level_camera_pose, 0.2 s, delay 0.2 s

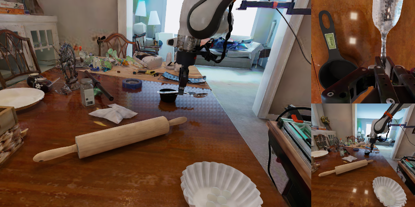R 123 261 708, -2 100 -1, -10 -1 -99, 12. Camera 339, 3 42 91, 100 -7 0
R531565427498600499490499401012

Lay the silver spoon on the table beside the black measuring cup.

R532565427500600499490499400000
